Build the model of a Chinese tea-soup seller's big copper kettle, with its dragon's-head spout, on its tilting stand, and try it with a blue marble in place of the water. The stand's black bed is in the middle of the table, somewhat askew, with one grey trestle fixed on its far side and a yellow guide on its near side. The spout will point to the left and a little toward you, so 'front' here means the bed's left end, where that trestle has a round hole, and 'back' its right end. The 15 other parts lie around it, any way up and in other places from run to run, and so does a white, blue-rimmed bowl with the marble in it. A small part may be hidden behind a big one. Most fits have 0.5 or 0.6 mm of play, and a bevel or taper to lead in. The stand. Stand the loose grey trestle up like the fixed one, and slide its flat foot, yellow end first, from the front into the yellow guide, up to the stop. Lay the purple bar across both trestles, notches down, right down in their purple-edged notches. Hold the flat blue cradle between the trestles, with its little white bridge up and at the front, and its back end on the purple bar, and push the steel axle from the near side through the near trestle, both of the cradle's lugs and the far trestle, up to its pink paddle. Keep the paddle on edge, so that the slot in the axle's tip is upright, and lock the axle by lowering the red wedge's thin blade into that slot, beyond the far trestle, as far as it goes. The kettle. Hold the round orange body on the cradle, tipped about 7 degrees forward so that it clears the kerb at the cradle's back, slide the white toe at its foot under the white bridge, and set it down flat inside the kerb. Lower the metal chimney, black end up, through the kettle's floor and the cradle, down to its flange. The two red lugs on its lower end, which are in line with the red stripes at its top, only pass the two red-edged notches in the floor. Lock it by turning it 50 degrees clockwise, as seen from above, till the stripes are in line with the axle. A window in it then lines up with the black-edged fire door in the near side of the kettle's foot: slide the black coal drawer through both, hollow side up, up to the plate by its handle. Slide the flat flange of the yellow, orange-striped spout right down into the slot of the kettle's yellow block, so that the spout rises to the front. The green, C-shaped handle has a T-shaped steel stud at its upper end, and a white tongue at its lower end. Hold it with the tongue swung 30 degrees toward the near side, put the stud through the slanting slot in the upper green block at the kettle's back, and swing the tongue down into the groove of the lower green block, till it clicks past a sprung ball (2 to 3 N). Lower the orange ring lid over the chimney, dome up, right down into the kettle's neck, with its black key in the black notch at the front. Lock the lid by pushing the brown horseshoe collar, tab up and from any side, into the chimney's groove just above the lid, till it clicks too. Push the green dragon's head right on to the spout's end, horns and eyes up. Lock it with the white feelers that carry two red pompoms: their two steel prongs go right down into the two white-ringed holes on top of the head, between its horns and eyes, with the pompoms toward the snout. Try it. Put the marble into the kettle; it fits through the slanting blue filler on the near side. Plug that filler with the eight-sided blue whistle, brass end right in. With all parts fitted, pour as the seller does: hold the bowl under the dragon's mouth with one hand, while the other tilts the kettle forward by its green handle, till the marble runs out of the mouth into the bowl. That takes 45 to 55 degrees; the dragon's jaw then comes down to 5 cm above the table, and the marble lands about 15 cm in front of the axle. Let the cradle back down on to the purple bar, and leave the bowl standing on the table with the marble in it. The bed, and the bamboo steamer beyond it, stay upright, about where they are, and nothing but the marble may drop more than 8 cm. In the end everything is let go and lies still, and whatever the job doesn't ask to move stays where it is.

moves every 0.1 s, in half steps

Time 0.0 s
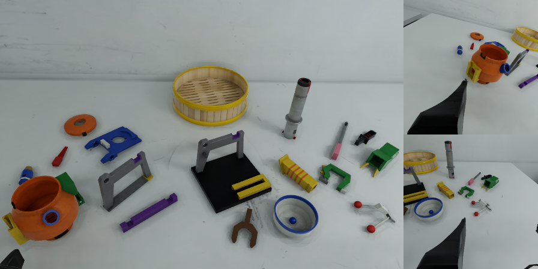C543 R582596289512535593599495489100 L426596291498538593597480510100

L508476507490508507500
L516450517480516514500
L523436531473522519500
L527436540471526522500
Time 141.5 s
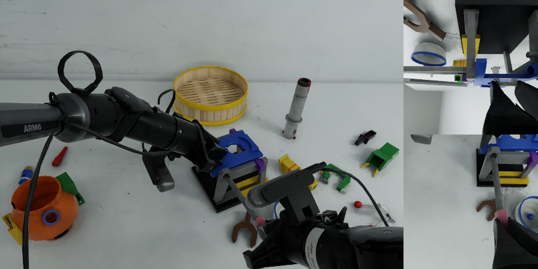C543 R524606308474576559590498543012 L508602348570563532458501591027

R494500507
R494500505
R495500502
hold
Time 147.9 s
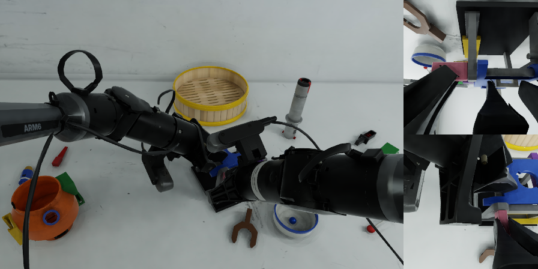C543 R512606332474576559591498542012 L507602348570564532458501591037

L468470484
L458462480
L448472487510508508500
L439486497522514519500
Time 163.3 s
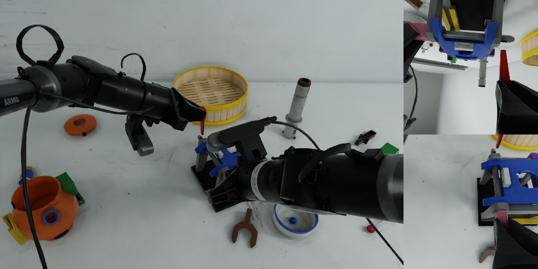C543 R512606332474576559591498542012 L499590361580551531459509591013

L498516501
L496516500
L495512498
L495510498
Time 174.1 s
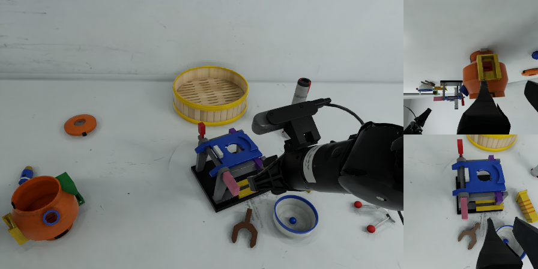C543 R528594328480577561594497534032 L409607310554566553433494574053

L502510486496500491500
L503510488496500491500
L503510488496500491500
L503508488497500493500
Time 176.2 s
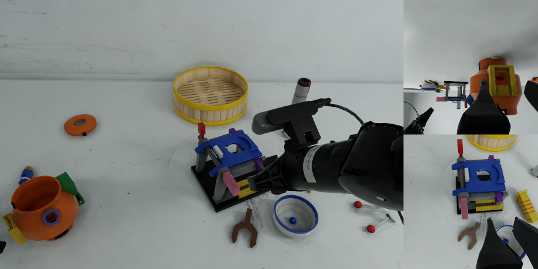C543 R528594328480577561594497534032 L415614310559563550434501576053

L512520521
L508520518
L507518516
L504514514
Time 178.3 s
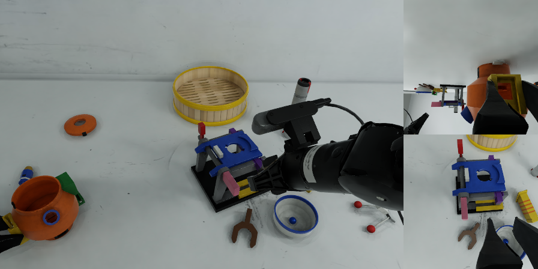C543 R528594328480577561594497534032 L418618314557564551433501574038

L494452496500500500489
L493432494500500500489
L494418496504502498489
L497436499
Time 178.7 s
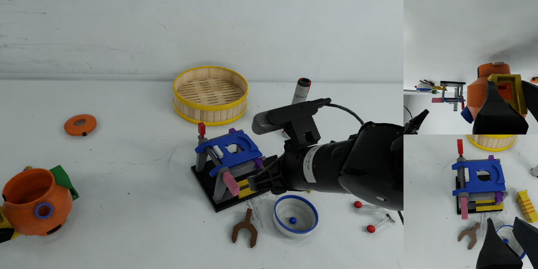C543 R528594328480577561594497534032 L417611313556565551433501574038

L500458500
L500476500
L499480503
L497478503
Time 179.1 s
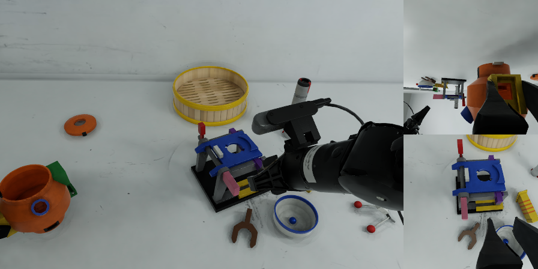C543 R528594328480577561594497534032 L417609313557565551433501574038

L499482503
L499490503
L500496500
hold
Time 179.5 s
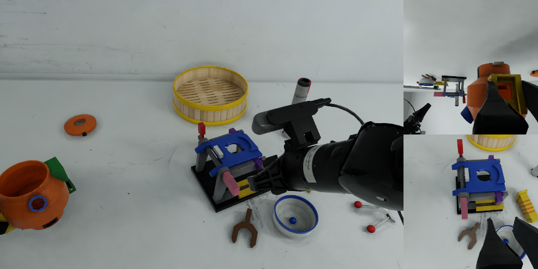C543 R528594328480577561594497534032 L417607313558564551433501575038

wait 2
R505486478501498502500 L509484524497504503490
R511470456503496503500 L519468546494506507490
R514464443503496503500 L527460558493508508490
R511460442505492502500 L535462561493508508490
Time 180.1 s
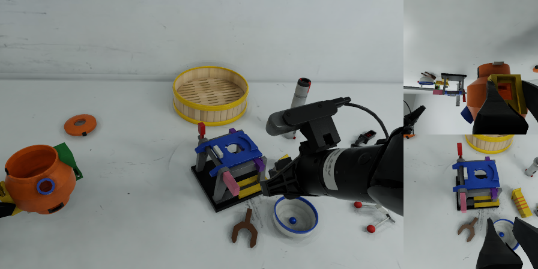C543 R531590324479575563594497534032 L419603319558566548436501577038

R509458443506492504500 L537466562492506510490
R507456444506490504500 L541466565494504511490
R503470459503492503500 L527478549495500509490
R502472457503492503500 L531480548499500507490
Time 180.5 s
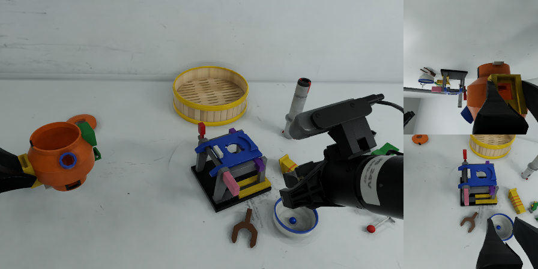C543 R533581315475571566593498538032 L427596329558570542440501580038

R504468452504490505500 L539478552499500507490
R507460444504488505500 L550474561502500508490
R503470459503490503500 L535482548502498505490
R500488476501494502500 L539482546504498505490
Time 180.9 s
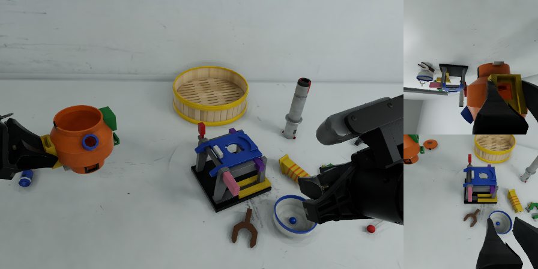C543 R535575308470568567591499541032 L435591335557572540443500582038

R495500489 L548480548
R494504492 L558474555506500504490
R493502494 L542480544505498502490
R493502494 L545482541507498501490
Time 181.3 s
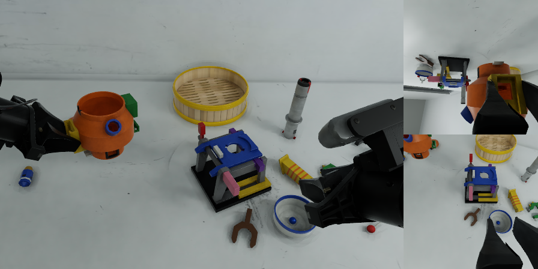C543 R535575307470568567591499542032 L443588340558572539445499583038

R494502496 L555480543507498501490
R497502497 L567474546509498500490
L549478539509498500490
L550480537510498498490
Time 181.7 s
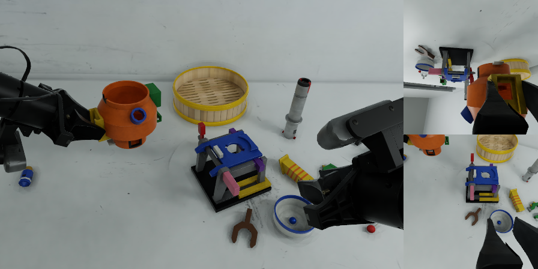C543 R534575307469568567590499543032 L454584344560571538448499585038

L559480537509498496490
L573476539511498495490
L557478533509498496490
L561478532510498493490
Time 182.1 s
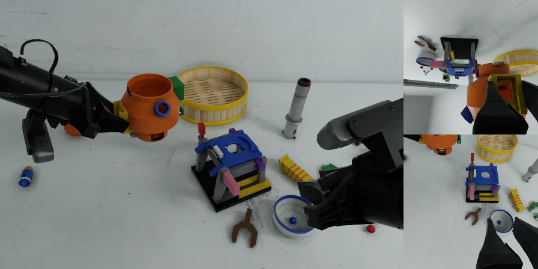C543 R534575307469568566590499543032 L463582346562569537450498587038

L569478530511498491490
L582476531510498489490
L563480526509498491490
L564482524510498489490
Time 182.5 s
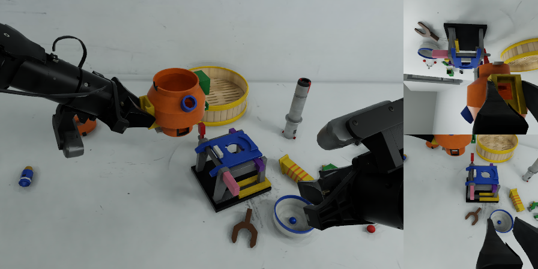C543 R534575307469568566590499543032 L476580348566566535454499589038

L572486522509498487490
L584486521511500486490
L565486521510498489490
L563494517508498490490
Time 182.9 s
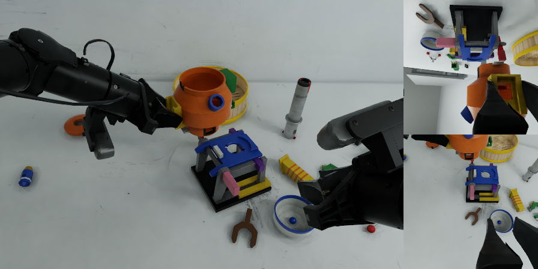C543 R534575307469568566590499543032 L487580347571562534456501590038

L568504515510500489490
L576510513509502487490
L560508512508500490490
L543516511507496492490
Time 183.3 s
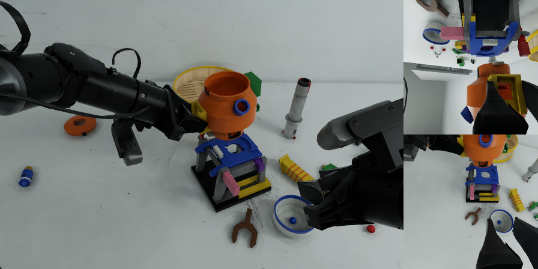C543 R534575307469568566590499543032 L498582347576557531461502592038

L530522513506494495490
L526528513505494498490
L520530511504494498490
L518526510504494498490
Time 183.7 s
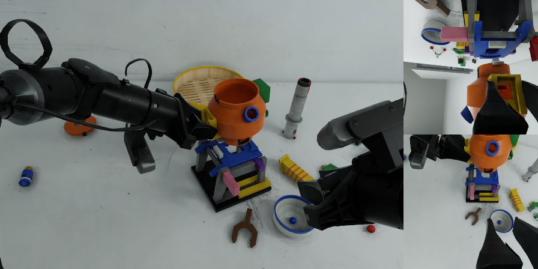C543 R534575307469568566590499543032 L503586347577555532461502592038

L513520509504494498490
L511518510504494498490
L511516510504494500490
L510518508504496500490
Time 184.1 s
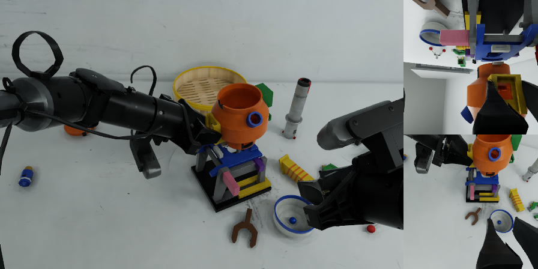C543 R534575307469568566590499543032 L504589347578554532461502592038

L510518508
L506512508
L502508510503494501490
L500506509503494501490
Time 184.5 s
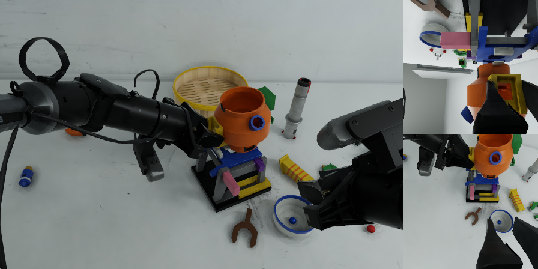C543 R534575307469568566590499543032 L505590347578554532461501592038

L500504509503494501490
L500504509503494501490
L501504511503494501490
L502504508
L500502504
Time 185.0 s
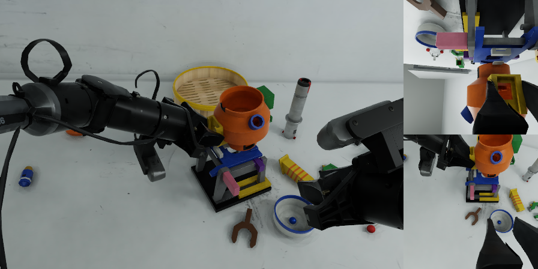C543 R534575307469568566590499543032 L505591348577554534459500591038

hold
hold
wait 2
L499506498
L497512499
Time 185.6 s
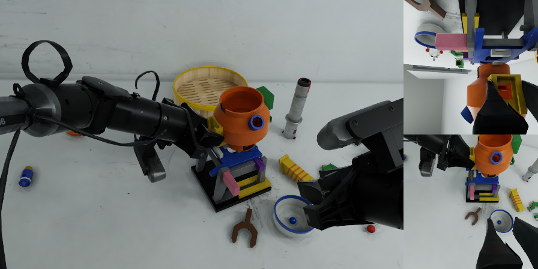C543 R534575307469568566590499543032 L505591348577554535459500591038

L496514500501500497490
L496512500
L495510502
L495508502
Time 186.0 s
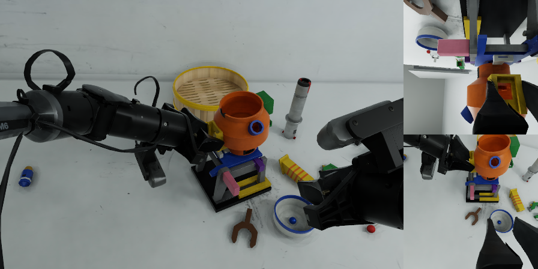C543 R534575307469568566590499543032 L505593347578553534459500591038

L495506502
L495504502
L495502504
L495500504
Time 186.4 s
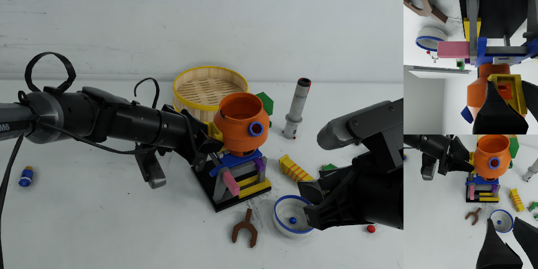C543 R534575307469568566590499543032 L505594347578553534459500591038

L495500504
L496498502
hold
hold
hold
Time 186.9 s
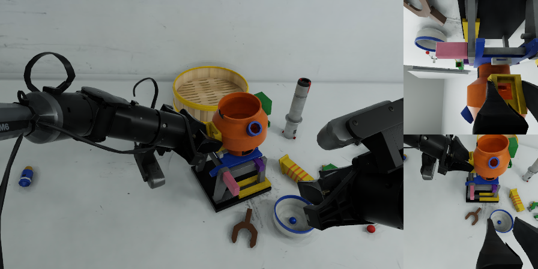C543 R534575307469568566590499543032 L505594347577553535459500591038

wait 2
L500502500
L498504501
L498504501
hold
L498502496
L498502495
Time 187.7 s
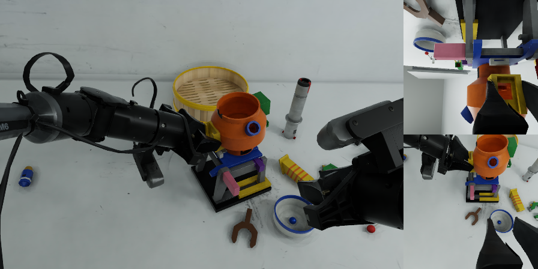C543 R534575307469568566590499543032 L504594348577553535459500591038

L496502495
L495500494
L492500493
L492500493
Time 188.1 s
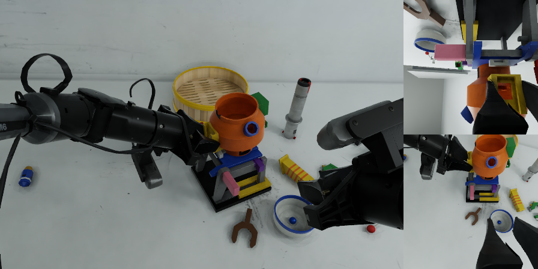C543 R534575307469568566590499543032 L504594347577553535459500591038

L490500492
L487500491
L491500491497500508490
L495498494493500514490
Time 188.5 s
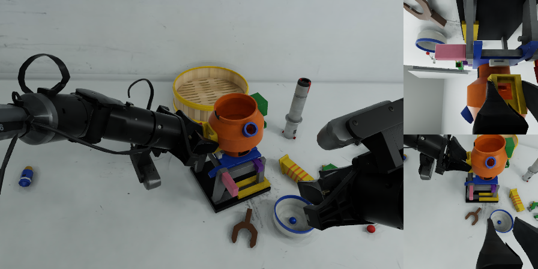C543 R534575307469568566590499543032 L503594347577554534459501591038

L498498496491498519490
L500498504493498523490
L500500504497498517490
L499504503498498510490
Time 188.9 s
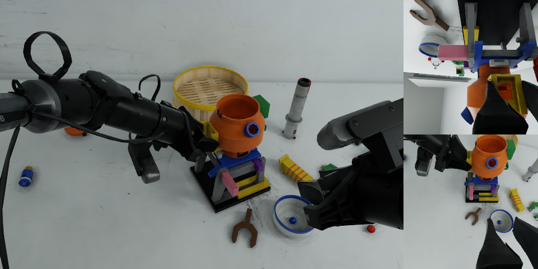C543 R534575307469568566590499543032 L503593347572562532459501591038

L497504503
L498504505
L498504505
L497504503
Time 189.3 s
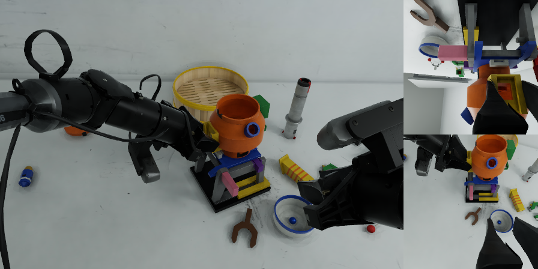C543 R534575307469568566590499543032 L503593347572562532459501591038

L499504503
L499504503
L499504503
hold
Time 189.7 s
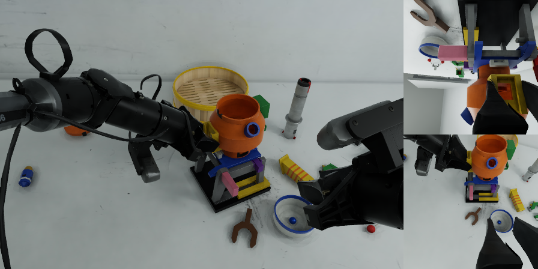C543 R534575307469568566590499543032 L503594347571563532459501591038

hold
hold
L498502501505500491490
L498502501510500482490
L503502503509502485490
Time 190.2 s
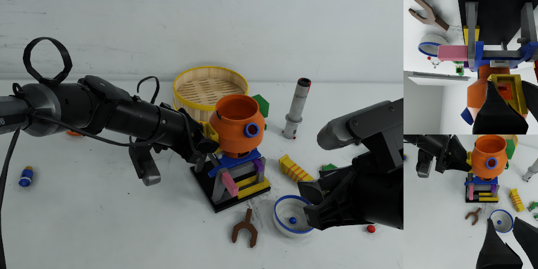C543 R534575307469568566590499543032 L503594347574559533459501591038

L511496504507502490490
L515494504
L511494504
L508494503
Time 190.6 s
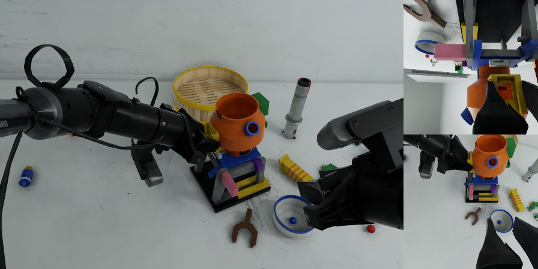C543 R534575307469568566590499543032 L504594348575557534458500591038

L507494501
L507494501
L507494501
L507494501
L506494499
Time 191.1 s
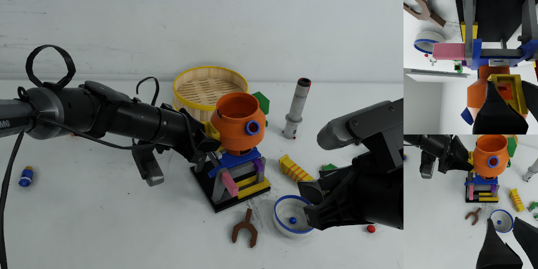C543 R534575307469568566590499543032 L504594348575557534458501591038

L504494498
L504494498
L502494499
L502496499
L502496499
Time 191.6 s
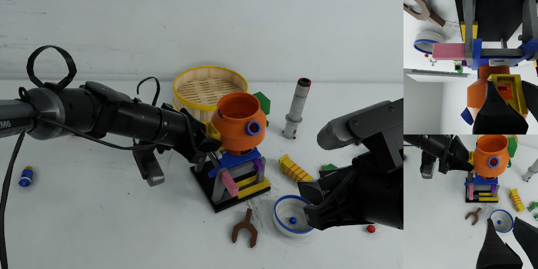C543 R534575307469568566590499543032 L504594348575556534458500591038

L502496499
L502496499
L500496500
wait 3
L497494497
L495492494
L493494494
L493498494
L493500494
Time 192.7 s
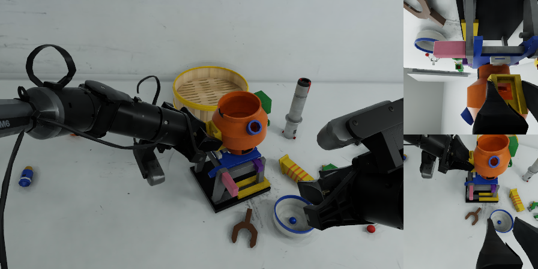C543 R534575307469568566590499543032 L505594348575556534459500591038

L493502494
L493502494
L493502494
L493502494
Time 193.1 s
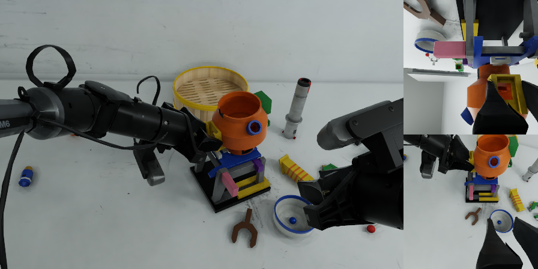C543 R534575307469568566590499543032 L505594348576556534459500591038

L493502494
L496500495
hold
hold
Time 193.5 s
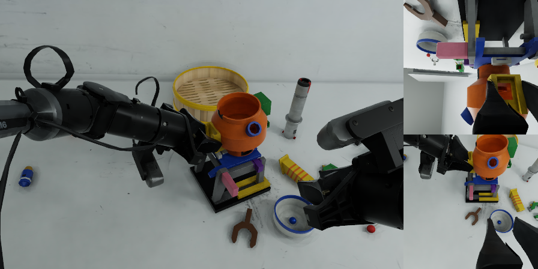C543 R534575307469568566590499543032 L504594347576556534459500591038

hold
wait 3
L500504500502498499490
L498508501
L496506502
